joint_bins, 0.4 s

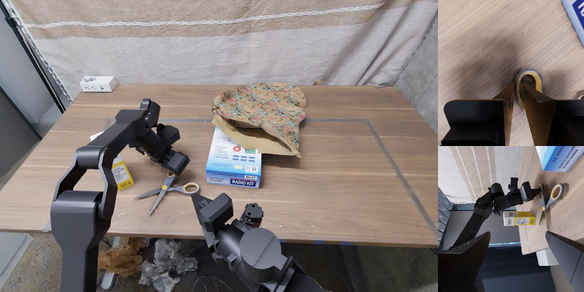R joints 53 91 31 53 11 90, 288 76 160, 74 66 -13, -7 -11 -99, 79. L joints -1 140 120 -56 14 32, 524 201 19, 21 -25 -95, -58 -81 8, 7. Camera 47 18 614, 69 4 -73, 3 -100 -2

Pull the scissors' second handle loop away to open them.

128 128 128 128 128 128 237 128 128 125 131 128 127 61
